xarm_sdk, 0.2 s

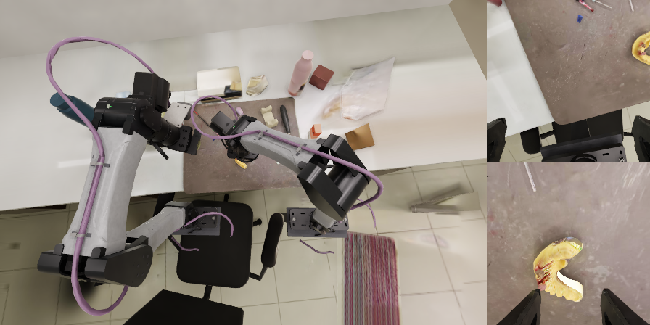R 237 36 73, 10 1 -99, -8 -100 -2, 40. L 226 211 228, 18 -4 -98, -22 -97 0, 89. Camera 27 5 748, 25 4 -97, 1 -100 -4
right.set_servo_cartesian([236.9, 35.7, 72.6, -178.9, -5.8, -4.7])
right.set_gripper_position(382)
left.set_servo_cartesian([225.5, 210.9, 228.1, -179.8, -10.4, -13.0])
left.set_gripper_position(848)

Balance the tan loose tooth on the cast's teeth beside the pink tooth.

right.set_servo_cartesian([230.9, -5.9, 94.9, -179.3, -2.7, -2.3])
right.set_gripper_position(505)
left.set_gripper_position(850)
